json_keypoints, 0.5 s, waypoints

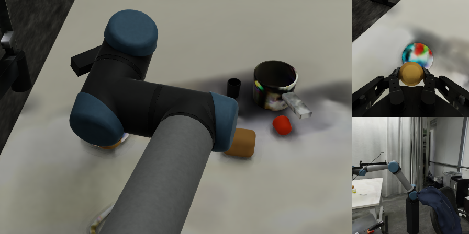R 750 -251 875, 35 13 -93, 34 -94 0, 47. Camera 15 -147 1561, 71 -23 -67, -31 -95 0
{"arm": {"points": [707.7, -266.1, 985.9, 738.6, -219.7, 874.6, 761.3, -282.2, 874.7]}}

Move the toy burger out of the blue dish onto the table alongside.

{"arm": {"points": [673.3, -264.2, 981.1, 713.5, -240.0, 869.8, 720.3, -265.5, 869.9]}}
